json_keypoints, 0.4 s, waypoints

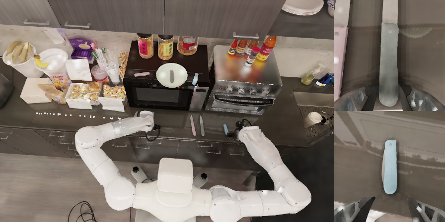R 447 -361 59, 40 11 -91, 21 -98 -2, 37. L 450 168 14, 26 0 -97, 0 -100 0, 20. Camera -84 34 1216, 50 3 -87, 10 -100 2
{"right": {"points": [398.8, -373.9, 167.9, 441.1, -333.2, 59.4, 453.0, -389.2, 58.1]}, "left": {"points": [418.2, 168.5, 130.2, 449.6, 148.2, 14.4, 449.7, 188.4, 14.4]}}

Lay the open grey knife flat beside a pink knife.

{"right": {"points": [395.9, -367.5, 162.9, 440.2, -330.4, 53.8, 450.6, -387.6, 54.1]}, "left": {"points": [418.2, 167.9, 126.7, 449.4, 138.6, 11.0, 449.8, 196.4, 10.9]}}
